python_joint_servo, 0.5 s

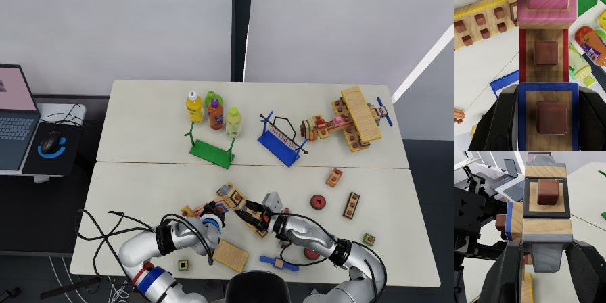R joints -52 -58 45 -31 92 15 -3, 273 26 229, 44 89 -15, 82 -46 -35, 31. L joints -89 69 -57 -35 48 -65 -69, 282 96 191, 69 -12 -72, 60 64 48, 31. Camera 41 49 1048, 44 2 -90, 2 -100 -2
right.servo_j([-0.903, -1.017, 0.785, -0.539, 1.599, 0.259, -0.054])
right.gripper.move(0.031)
left.servo_j([-1.556, 1.212, -1.000, -0.610, 0.833, -1.140, -1.202])
left.gripper.move(0.031)

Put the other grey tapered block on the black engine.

right.servo_j([-0.899, -1.014, 0.788, -0.539, 1.594, 0.249, -0.051])
right.gripper.move(0.049)
left.servo_j([-1.557, 1.213, -1.000, -0.611, 0.831, -1.139, -1.198])
left.gripper.move(0.017)
